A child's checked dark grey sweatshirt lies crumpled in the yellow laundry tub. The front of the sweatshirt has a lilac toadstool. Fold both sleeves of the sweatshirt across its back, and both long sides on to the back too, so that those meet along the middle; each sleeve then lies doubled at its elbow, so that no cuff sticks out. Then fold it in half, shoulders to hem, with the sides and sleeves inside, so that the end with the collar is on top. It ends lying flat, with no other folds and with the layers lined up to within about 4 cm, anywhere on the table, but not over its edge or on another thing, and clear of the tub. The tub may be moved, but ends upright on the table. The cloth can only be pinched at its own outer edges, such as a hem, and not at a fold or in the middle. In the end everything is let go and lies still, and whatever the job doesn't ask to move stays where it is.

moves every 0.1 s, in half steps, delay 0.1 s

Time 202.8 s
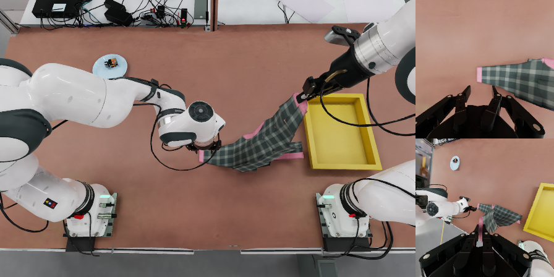C569 R571642332458591501589541521012e661600231 L502735325501600499600499499059e410597305

R498476494 L508502506
R498476494 L508502506
R498476494 L508500506
R498478494 L508500504
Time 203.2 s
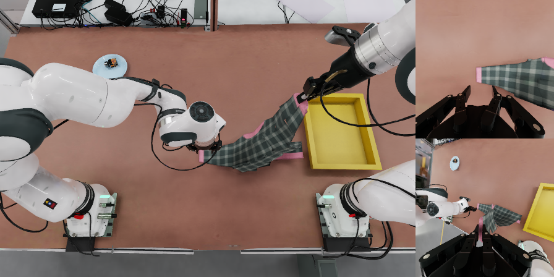C569 R571641332458591501589541521012e661600231 L502736325501600499600499499059e410597305

R498480494 L506500502
R496486494 L502502500
R496492494
R496496494
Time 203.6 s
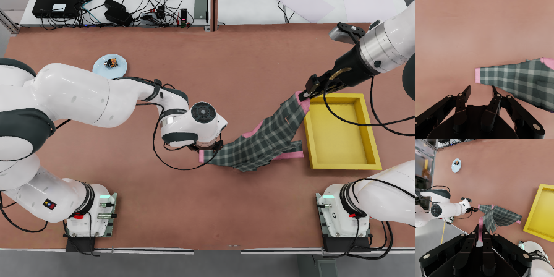C569 R571639332457590502588542521012e662601230 L503736325501600500600499500059e411597305

R496500494 L496498500
R494500496
R494502498
R494502500
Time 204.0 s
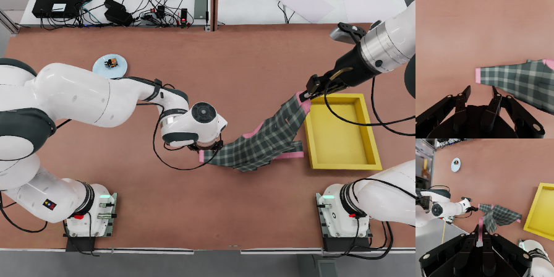C569 R572639331457590501589542520012e662601230 L503736325500600500600500500059e411598305

R494500500
R494500500
R494500500
R494500502
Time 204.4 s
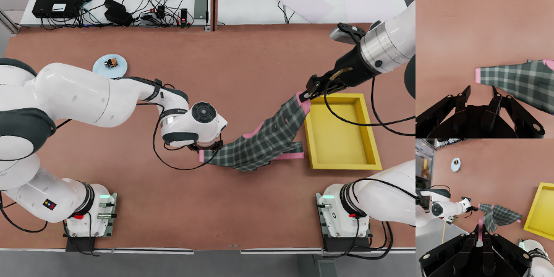C569 R571639331457590501589542520012e662601230 L503736325500600500600500500059e411598305

R496500502
R496500502
R496500502
R496500502
R496500502
hold
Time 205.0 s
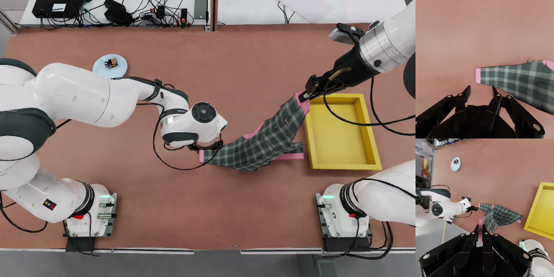C569 R571639331457590501588542520012e662601231 L503736325500600500600500500059e411598305

hold
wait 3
L490524506
L482550512
L474576518
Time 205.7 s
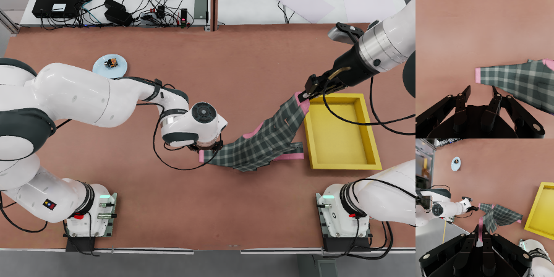C569 R571639331457590500588542520012e662600231 L503736325500600500600500499059e411598306

L474596518
L486586508
L492582502
L496574500
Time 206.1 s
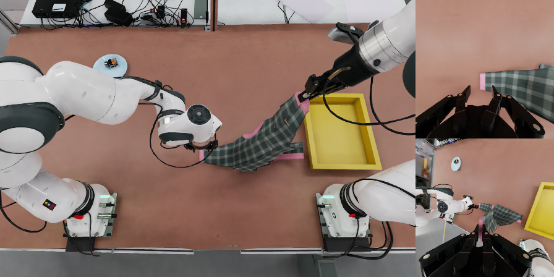C569 R571639331457590500588542520012e662600231 L498745329499600501600501499059e413600309

L496566502
L498558500
L502554498
L504550496
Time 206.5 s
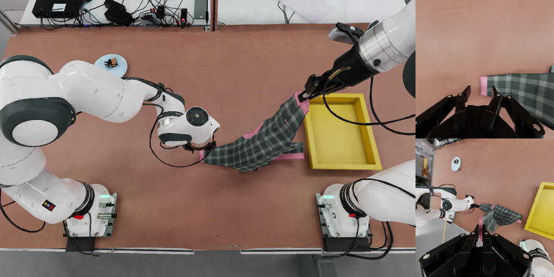C569 R571639331457590500588542520012e662600231 L496752330499600500600501500059e415603313

L506544494
L508542494
L510542494
L510542494
